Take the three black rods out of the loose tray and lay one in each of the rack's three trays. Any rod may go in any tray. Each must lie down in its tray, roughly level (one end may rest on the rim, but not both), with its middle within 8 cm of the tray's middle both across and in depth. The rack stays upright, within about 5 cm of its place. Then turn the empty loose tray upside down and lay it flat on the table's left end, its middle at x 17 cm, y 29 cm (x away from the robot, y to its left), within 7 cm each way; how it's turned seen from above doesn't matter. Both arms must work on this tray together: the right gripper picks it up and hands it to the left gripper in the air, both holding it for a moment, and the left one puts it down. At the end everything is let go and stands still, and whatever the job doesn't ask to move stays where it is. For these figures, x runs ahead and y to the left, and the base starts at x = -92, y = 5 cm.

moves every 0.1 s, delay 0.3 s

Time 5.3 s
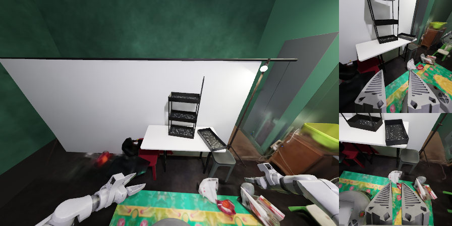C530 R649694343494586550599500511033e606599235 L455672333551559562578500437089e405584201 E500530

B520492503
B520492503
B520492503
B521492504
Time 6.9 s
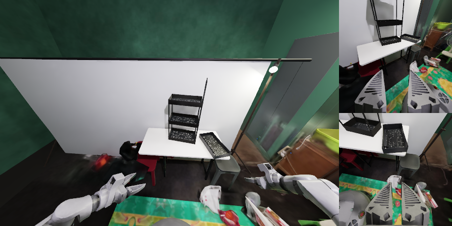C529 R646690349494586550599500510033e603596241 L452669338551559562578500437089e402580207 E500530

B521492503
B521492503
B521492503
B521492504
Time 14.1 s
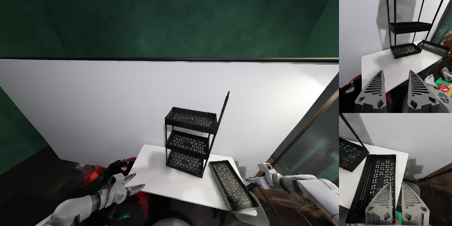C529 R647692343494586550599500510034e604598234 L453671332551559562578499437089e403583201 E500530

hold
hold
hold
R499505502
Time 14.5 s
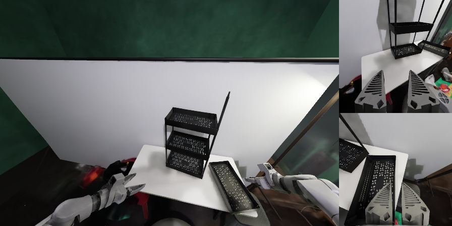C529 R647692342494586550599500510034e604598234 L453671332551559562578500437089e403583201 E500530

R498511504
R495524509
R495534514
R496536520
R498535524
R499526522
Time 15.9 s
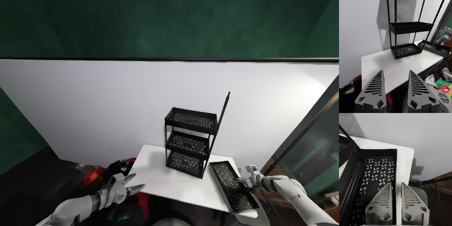C529 R644716354494586550599501510034e596600258 L453671332551559562578500437089e403583201 E500530

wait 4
R500500500500500500467
R500500500500500500467
R500500500500500500488
hold
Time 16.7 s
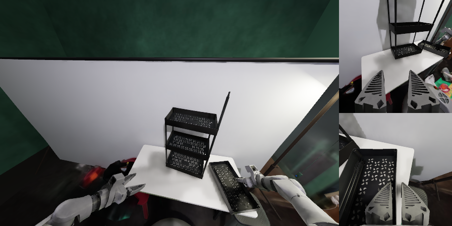C529 R644716354494586550599501510023e596600258 L453671332551559562578500437089e403583201 E500530

R500499500
hold
R499496499500502503497
R498494497500504505497
R494492494500510508497
R490494489500514510497
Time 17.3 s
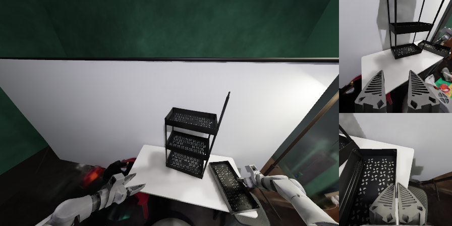C529 R644716354494586550599501510004e596600258 L453671332551559562578500437089e403583201 E500530

R485499484500517512497
R483501482500519514497
R482503482501517515497
R483503484503514515497
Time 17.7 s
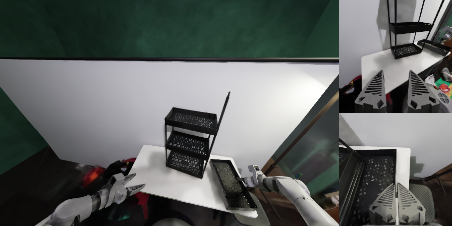C529 R643713353493585551599510498004e596601255 L453671332551559562578500437089e403583201 E500530

R489503489503509513497
R492503492503505511497
R498500498503502508497
R501497503503501505497
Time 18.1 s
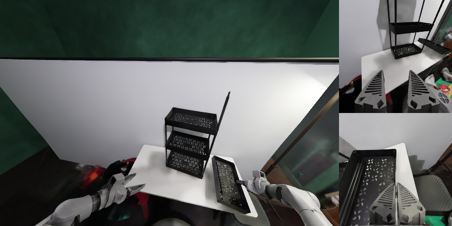C529 R637713347489582556592529474004e592604250 L453671332551559562578500437089e403583201 E500530

R501496504502500503497
R499496504
R499496504
R499496503
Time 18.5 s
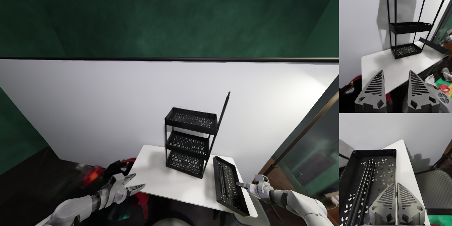C529 R636715344482579558587540472004e593603252 L453671332551559562578500437089e403583201 E500530

R498497502
R498497502
R499497502
R499497502
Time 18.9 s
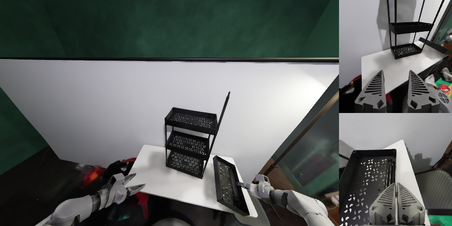C529 R636715344482579559587541472004e594603253 L453671332551559562578500437089e403583201 E500530

R498497502
R498497502
R498497502
R498497502
R499497502
R499497501
R498498501
R498498502499500496497
R498499503498500491497
R496501500496501486497
R496503498494501482497
R493503499494500483497
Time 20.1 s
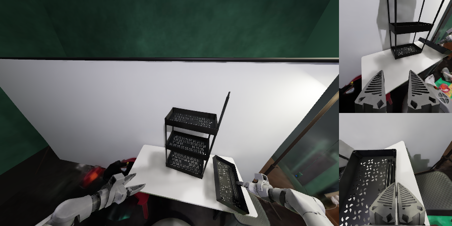C529 R636714346486580558589536472004e592604251 L453671332551559562578500437089e403583201 E500530

R491503500494499485497
R494501500496500489497
R496501500498500493497
R498502498499500497497
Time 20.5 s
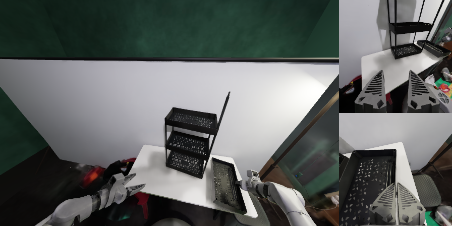C529 R636715346507586551595510469004e582608244 L453671332551559562578500437089e403583201 E500530

R498502498
R500501498
R500501498
R500501498
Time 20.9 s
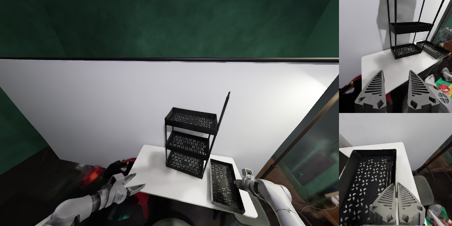C529 R635716347515586548595501469004e578609244 L453671332551559562578500437089e403583201 E500530

R500501498
R501500498
hold
R500500499500500500540
R500500499500500500540
R500501499500500500540
R500501500500500500540
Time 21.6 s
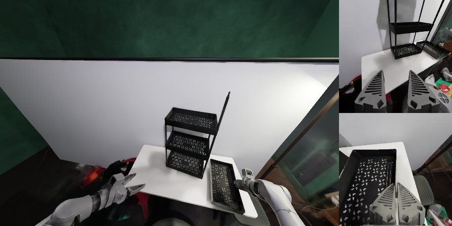C529 R635716347515586548595501469010e578609243 L453671332551559562578500437089e403583201 E500530

R500502499500500500540
R500502500500500500524
R500502500500500500509
hold
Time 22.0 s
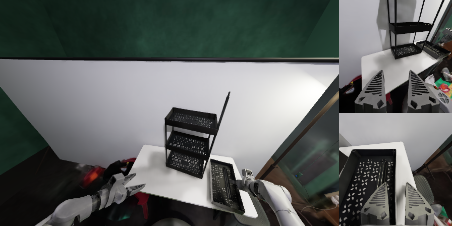C529 R635716346515586549595501469074e578609243 L453671332551559562578500437089e403583201 E500530

R499494501
R499489501
R499480500
R500474499
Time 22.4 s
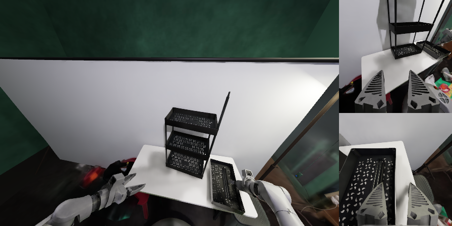C529 R635717346515586548595501469089e577609243 L453671332551559562578500437089e403583201 E500530

R494476501503500500500
R488482502505500499500
R477491504508500498500
R470495507511501497500
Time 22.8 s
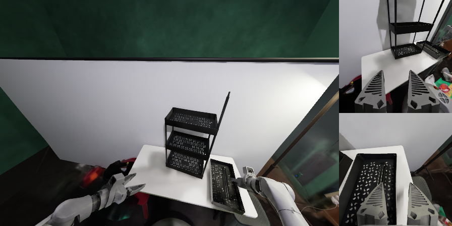C529 R634709347516586549595500469089e577610240 L453671332551559562578500437089e403583201 E500530

R467499506511500497500
R470500505510500498500
R480500502507500498500
R488501501504500499500
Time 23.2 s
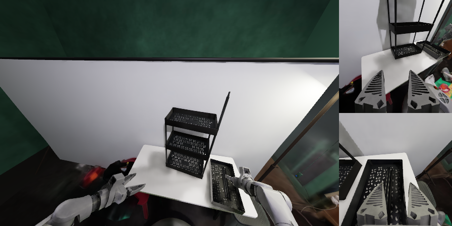C529 R625704350519578560595500469089e569610232 L453671332551559562578500437089e403583201 E500530

R495501500
R498501498
R500501498
hold
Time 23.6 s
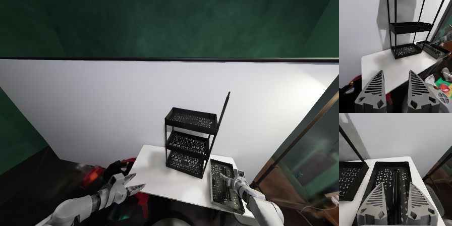C529 R618704352521572567595501469089e562610227 L453671332551559562578500437089e403583201 E500530

hold
hold
R500504500500501500460
R500509501500502500460
R499513503501501500460
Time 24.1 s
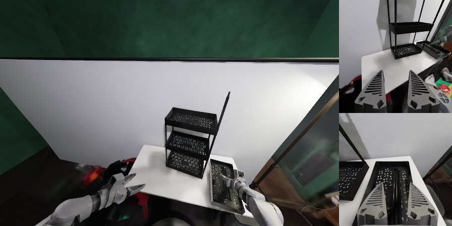C529 R618704352521572567595501469089e562610227 L453671332551559562578500437089e403583201 E500530

R499513505501500500464
R499513503500500500474
R498511504
R499508504
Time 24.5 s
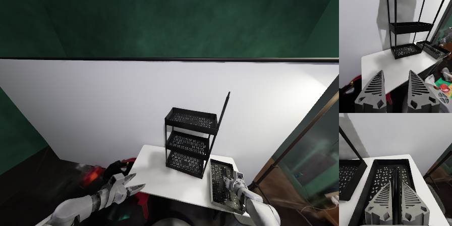C529 R618708351522572566595500468035e561610228 L453671332551559562578500437089e403583201 E500530

R499505504
R499502504
R498501504
R498501504
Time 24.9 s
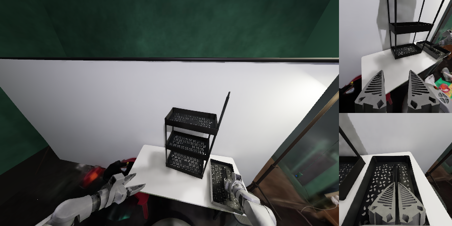C529 R618714351523572566595500467007e561611230 L453671332551559562578500437089e403583201 E500530

R499501503
R499500503
R499500502
R499500502
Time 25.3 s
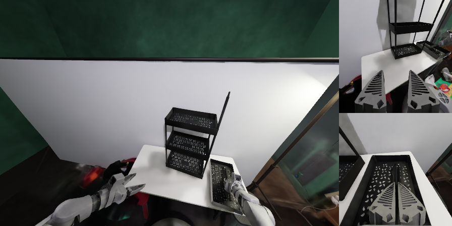C529 R618715352523572566595500467007e561611231 L453671332551559562578500437089e403583201 E500530

R499499502
R499499501
R498499501
R498499501
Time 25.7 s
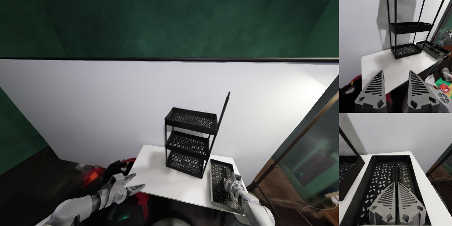C529 R618715352523572566595500468007e561611231 L453671332551559562578500437089e403583201 E500530

R499500501
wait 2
R499499501
R499499501
R499500501
R499499501500500501536
R499499501500500501536
R499500501500500501518
hold
R500497502495500502500
R500494504490500504500
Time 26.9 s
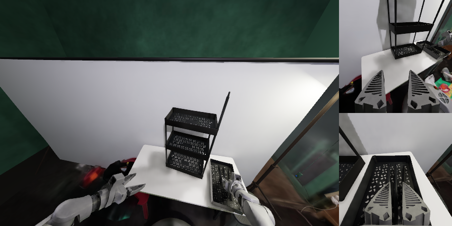C529 R618715352522571566595500468040e561611232 L453671332551559562578500437089e403583201 E500530

R501493505483500506500
R503492506478501508500
R504492508482501507500
R505491511487501505500
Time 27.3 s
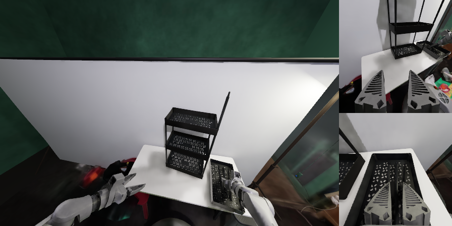C529 R617715352520577561595501468041e563611234 L453671332551559562578500437089e403583201 E500530

R501495508493500503500
R499494508
R497498503
R497499502
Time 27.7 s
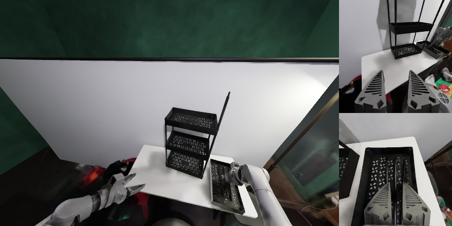C529 R618714352512592536594500467041e570609255 L453671332551559562578500437089e403583201 E500530

R497499502
R497499502
R497499503
R497499503
R498499502
R497499502
R497499502
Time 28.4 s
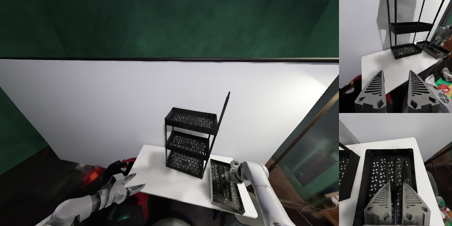C529 R618713353512593536595500467041e571609257 L453671332551559562578500437089e403583201 E500530

R498499502
R498499502
R497499500501500500483
R495500499501501500483
R496504498500501500494
R499506498
R501507498
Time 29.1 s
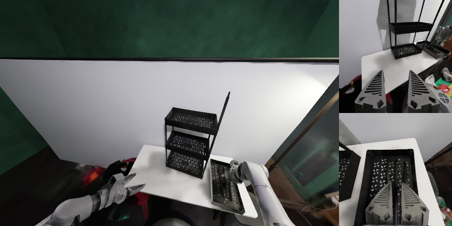C529 R618713353512592536595501468031e571609257 L453671332551559562578500437089e403583201 E500530

R502507500
R501505500
R501502502
R501500502
